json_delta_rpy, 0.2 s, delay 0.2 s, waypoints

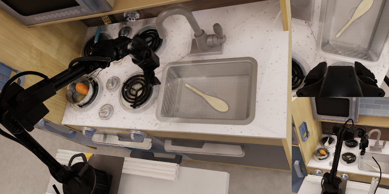R 312 -140 137, 2 -1 -100, -98 -20 -2, 55. Camera -7 -500 767, 32 49 -81, 17 -87 -46

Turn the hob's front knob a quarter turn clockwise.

{"arm": {"position": {"x": 9.7, "y": -37.7, "z": -1.4}, "rotation": {"roll": 0.8, "pitch": 1.3, "yaw": -0.9}, "grip": 1.00}}
